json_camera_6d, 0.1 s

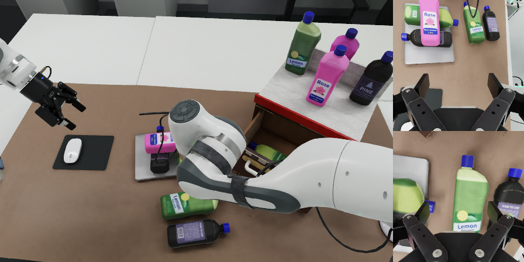R 17 147 861, 13 55 82, 26 78 -57, 88. L -347 -35 804, 63 60 50, 0 63 -77, 88. Camera 924, -1 -60 -80
{"right": {"position": [0.017, 0.147, 0.861], "rotation": [0.957, -0.287, 0.045, 0.261, 0.781, -0.568], "gripper": 0.088}, "left": {"position": [-0.347, -0.035, 0.804], "rotation": [0.779, -0.486, -0.395, 0.003, 0.634, -0.773], "gripper": 0.088}}

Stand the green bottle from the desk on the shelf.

{"right": {"position": [-0.016, 0.186, 0.873], "rotation": [0.977, -0.189, 0.100, 0.205, 0.704, -0.680], "gripper": 0.088}, "left": {"position": [-0.347, -0.035, 0.804], "rotation": [0.779, -0.487, -0.394, 0.005, 0.633, -0.774], "gripper": 0.088}}
